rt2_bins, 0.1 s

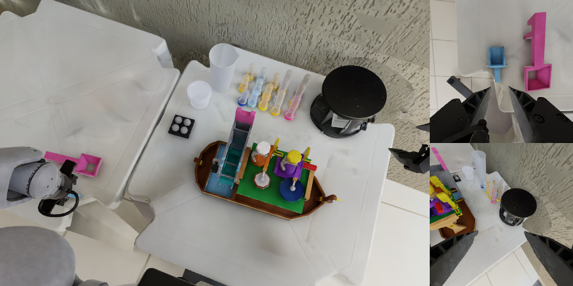R 498 -303 288, 45 42 -79, 81 -56 16, 82. L 151 456 72, 4 12 -99, 100 1 4, 32. Camera 100 12 897, 37 13 -92, 34 -94 0

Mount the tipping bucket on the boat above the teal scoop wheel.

0 128 128 128 128 128 128 1 129 129 127 130 128 129 155
